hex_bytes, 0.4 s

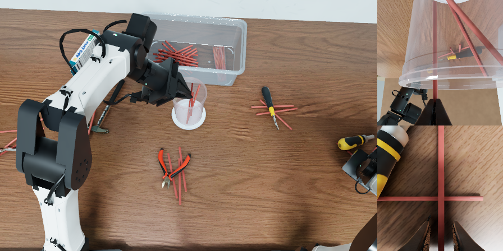R 457 837 244, 31 89 34, 73 1 -68, 21. L 0 707 394, 73 67 -8, 10 1 99, 2. Camera 858, 0 91 40, 100 0 0

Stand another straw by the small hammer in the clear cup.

7FF80780380B7F57E5C767F6803803800800800FFF
